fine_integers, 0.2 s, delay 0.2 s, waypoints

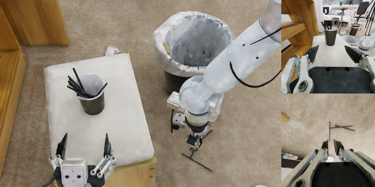R 324 -258 116, -15 -5 -99, 31 -95 0, 17. L 421 50 487, 75 -62 -23, -64 -77 0, 84. Camera 130 149 1138, 39 -33 -86, -64 -77 0
32394,-25768,11589,30671,4789,-2402,1717,42111,4963,48736,20468,-7433,16206,8360

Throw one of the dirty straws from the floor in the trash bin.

32391,-25837,11421,30660,4852,-2397,1800,42192,4954,48773,20472,-7399,16210,8512
